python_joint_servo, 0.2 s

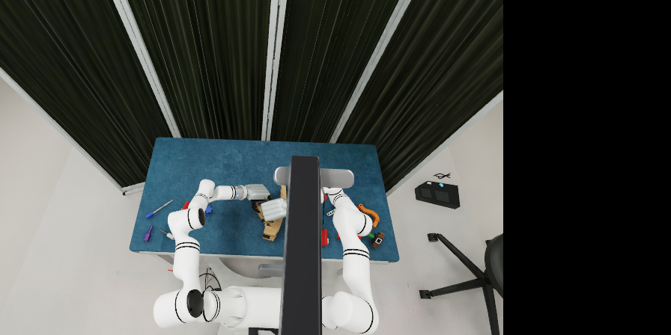R joints 79 -92 -12 -36 -139 77 37, 365 -27 109, -1 0 -100, -33 94 0, 30, tips -10 76 132, -8 129 139, -15 90 84, -33 89 79, -52 94 76. L joints -76 -101 15 -31 121 54 -78, 415 8 84, -50 -25 -83, 54 -84 -7, 36, tips -7 64 136, -5 122 143, 5 84 86, 23 85 82, 42 91 79. Camera -11 51 1268, 48 1 -88, 4 -100 1
right.servo_j([1.374, -1.605, -0.211, -0.633, -2.418, 1.345, 0.639])
right.gripper.move(0.030)
right.move_thumb(-0.010, 0.076, 0.132)
right.move_index(-0.008, 0.129, 0.139)
right.move_middle(-0.015, 0.090, 0.084)
right.move_ring(-0.033, 0.089, 0.079)
right.move_little(-0.052, 0.094, 0.076)
left.servo_j([-1.326, -1.757, 0.265, -0.543, 2.105, 0.949, -1.363])
left.gripper.move(0.036)
left.move_thumb(-0.007, 0.064, 0.136)
left.move_index(-0.005, 0.122, 0.143)
left.move_middle(0.005, 0.084, 0.086)
left.move_ring(0.023, 0.085, 0.082)
left.move_little(0.042, 0.091, 0.079)

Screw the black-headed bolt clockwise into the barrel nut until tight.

right.servo_j([1.382, -1.591, -0.213, -0.658, -2.422, 1.335, 0.627])
right.gripper.move(0.000)
left.servo_j([-1.324, -1.760, 0.266, -0.537, 2.106, 0.952, -1.366])
left.gripper.move(0.000)
left.move_middle(0.006, 0.084, 0.087)
